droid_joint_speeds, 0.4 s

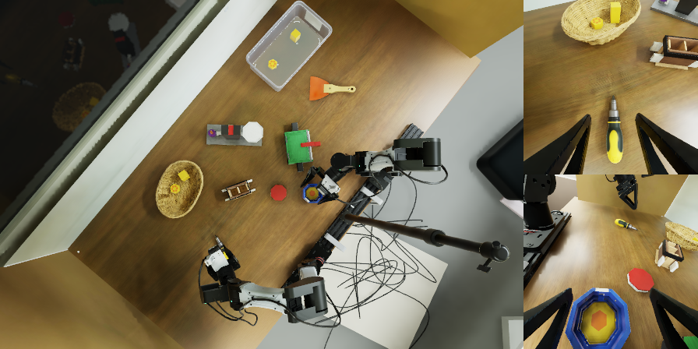R joints 38 91 12 50 -39 -30, 175 31 85, 13 92 -37, 98 -7 17, 92. L joints 46 93 52 -28 39 59, 305 415 104, 65 -24 -72, -35 -94 0, 54. Camera 314 157 1424, 4 -5 -100, -77 -64 0

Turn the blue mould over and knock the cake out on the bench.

[0.00, 0.09, -0.03, 0.13, -0.01, 0.01, 0.00, 0.00, 0.00, 0.00, 0.00, 0.00, 0.00, 0.41]
